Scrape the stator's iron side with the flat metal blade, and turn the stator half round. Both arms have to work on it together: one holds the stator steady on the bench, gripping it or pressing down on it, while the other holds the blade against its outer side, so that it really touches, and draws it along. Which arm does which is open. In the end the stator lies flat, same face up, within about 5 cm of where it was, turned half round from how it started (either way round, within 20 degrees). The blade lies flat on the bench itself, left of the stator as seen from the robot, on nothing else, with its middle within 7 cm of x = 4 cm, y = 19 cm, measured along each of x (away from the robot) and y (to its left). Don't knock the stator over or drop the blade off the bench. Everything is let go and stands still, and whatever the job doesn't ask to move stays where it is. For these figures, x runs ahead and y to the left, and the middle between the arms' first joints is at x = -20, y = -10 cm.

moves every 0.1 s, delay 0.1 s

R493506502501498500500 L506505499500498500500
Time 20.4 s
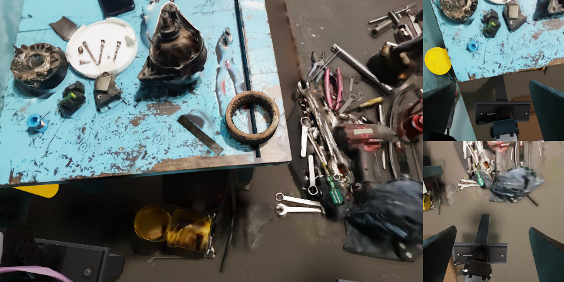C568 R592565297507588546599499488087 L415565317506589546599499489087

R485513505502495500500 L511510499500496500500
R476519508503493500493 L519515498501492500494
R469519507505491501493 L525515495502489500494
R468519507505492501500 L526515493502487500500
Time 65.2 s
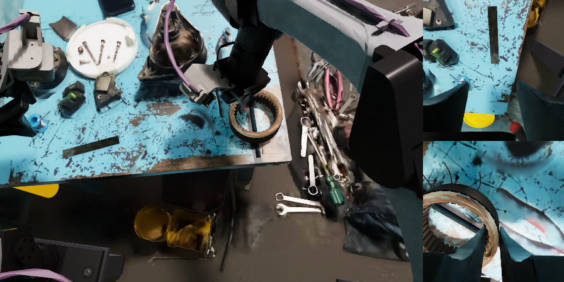C568 R505635323468591473437501578016 L423604303541591508522498403057

R500502498
R501502498
R501502498
R501502498
R501502498
R501502498
R501502498
R501502498
R501502498
R501502498499501499530
R501502498499501499530
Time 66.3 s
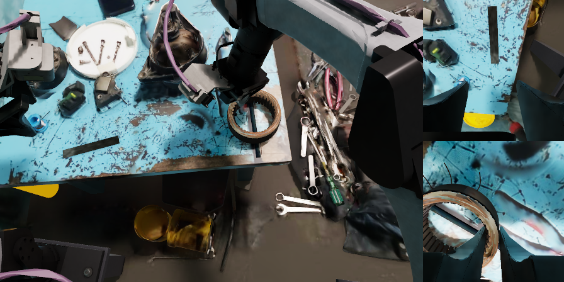C568 R504635323467591473437501578018 L423604303541591508522498403057

R502502499499500499524
R509501504
R511500507502501497500
R510499507502501497500
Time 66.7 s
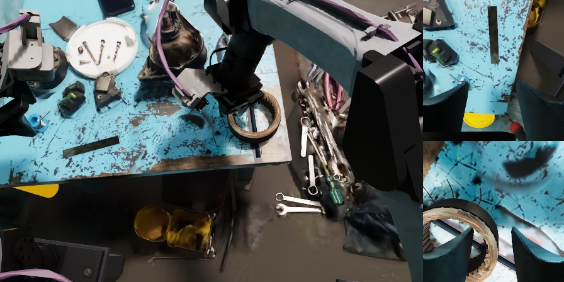C568 R501636321466589470436502577045 L423604303541591508522498403057

R510499506502501497500
R510486507502501498500
R508473506
R504459509
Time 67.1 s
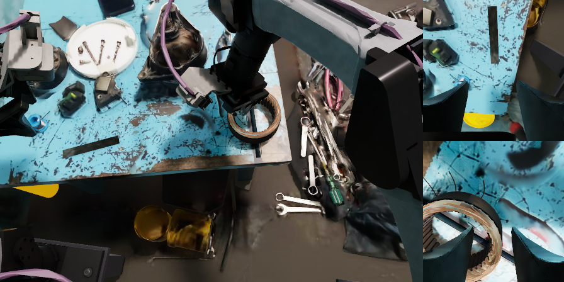C568 R504635321469590469438505578045 L423604303541591508522498403057

R500451513505499502500
R504450509505501502500
R509451505505503501500
R521453494505509500507
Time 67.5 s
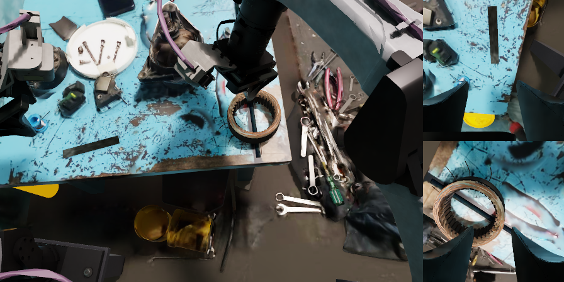C568 R506621322469590470439505579045 L423604303541591508522498403057

R531448483505516499507
R539440474506521498510
R541438471507523498506
R533452475506520498506
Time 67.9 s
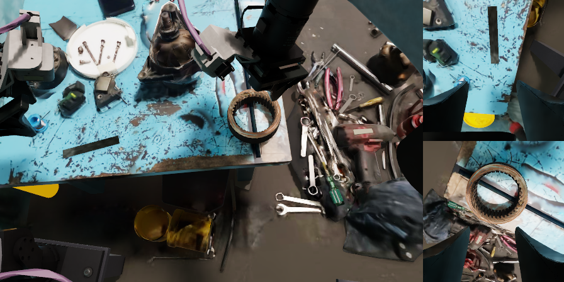C568 R516609316467591476451505587055 L423604303541591508522498403057

R526467480504517498500
R515482488502511499500
R508489494502507499500
R503490498503503500500
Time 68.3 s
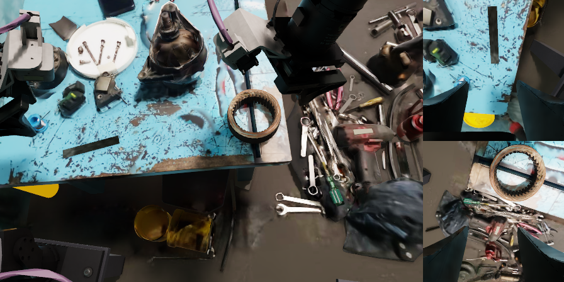C568 R524601310466593483465504594059 L423604303541591508522498403057

R502489499503502501500
R501489499503501501500
R501488499504501501500
R501489499503501501500
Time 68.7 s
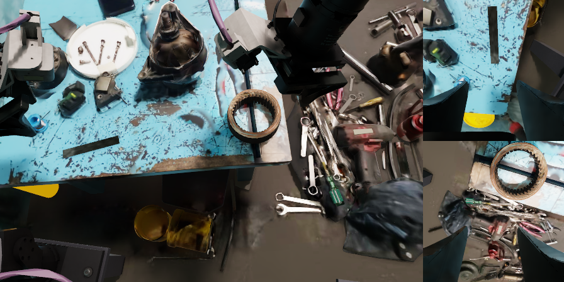C568 R524601310466593484467505594059 L423604303541591508522498403057

R501492499
R500497500
hold
hold
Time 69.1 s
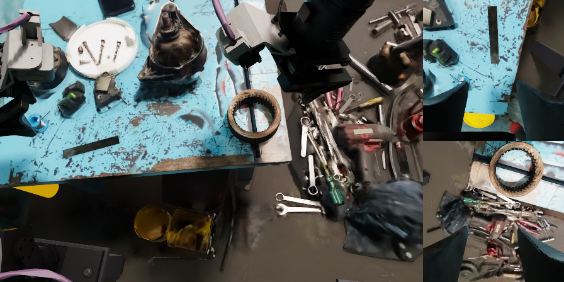C568 R524598310465593486468502595059 L423604303541591508522498403057

hold
hold
hold
hold
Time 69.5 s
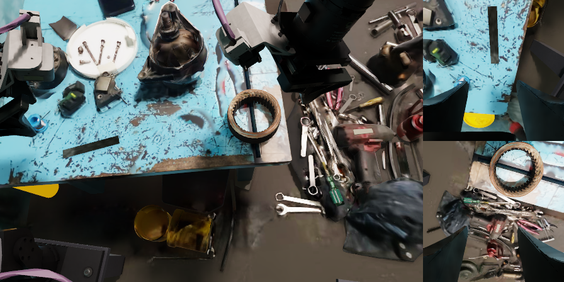C568 R524598310465593486468502595059 L423604303541591508522498403057

hold
hold
hold
hold
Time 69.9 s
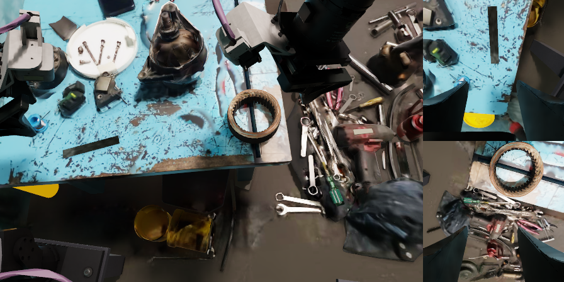C568 R524598310465593486468502595059 L423604303541591508522498403057

hold
hold
hold
hold
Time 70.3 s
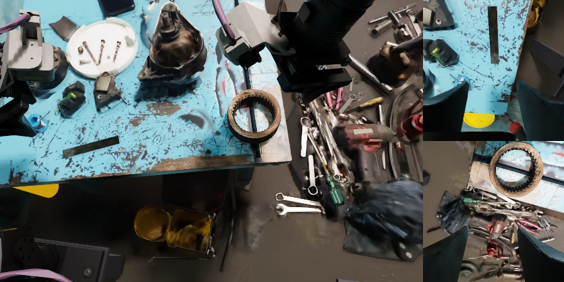C568 R524598310465593486468502595059 L423604303541591508522498403057

done
